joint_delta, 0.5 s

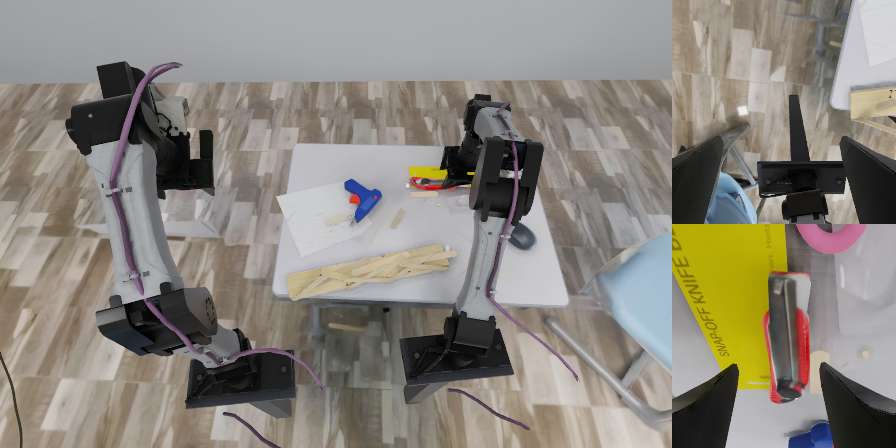R joints -15 134 111 -62 0 84, 463 -318 38, 9 -2 -100, -98 16 -9, 61. L joints 11 85 109 -87 5 11, 274 275 317, 45 0 -89, -1 -100 -1, 87. Camera -165 26 863, 52 -3 -85, -9 -100 -3

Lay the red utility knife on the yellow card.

R497524506495494478501 L500500500500500500501
